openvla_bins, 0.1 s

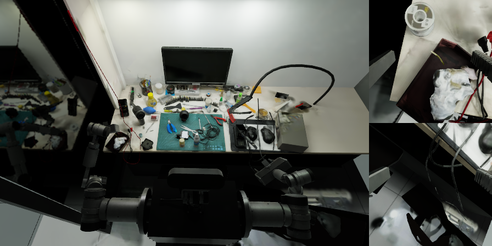R 445 240 1128, 2 0 100, 81 -58 -2, 92. L -481 57 1301, -4 11 99, 99 -15 6, 85. Camera 1200, -1 -57 -82

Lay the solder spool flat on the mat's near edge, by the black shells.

128 128 128 128 128 128 255 123 121 144 130 123 122 233
